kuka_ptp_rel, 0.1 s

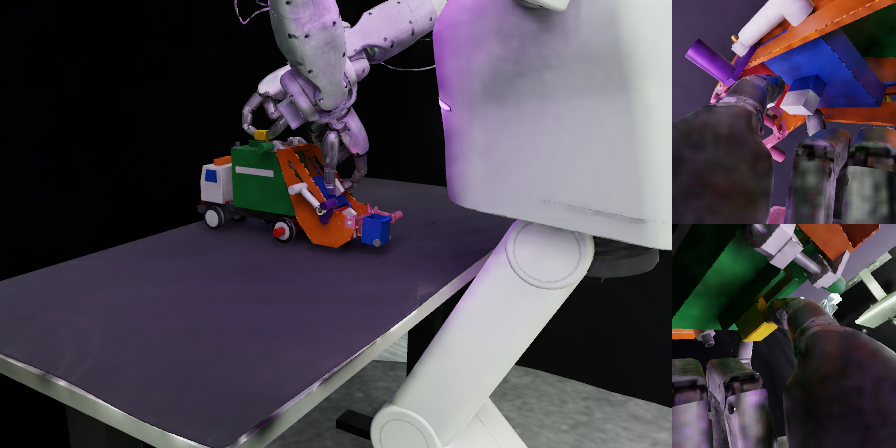R joints 105 -25 -29 80 -56 -5 -14, 552 12 195, -1 51 -86, -100 -3 0, 23, tips -38 -79 198, -35 -110 197, -18 -75 99, 1 -78 91, 19 -87 80. L joints 120 -18 -54 102 -127 -12 3, 387 6 110, 34 2 -94, 4 -100 -1, 31, tips -45 76 197, -42 115 198, -17 75 101, 3 76 93, 21 82 84. Camera -227 922 338, 54 -80 -26, -83 -56 0

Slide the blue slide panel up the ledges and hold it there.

R: GRIP(0.4)
L: GRIP(33.6)
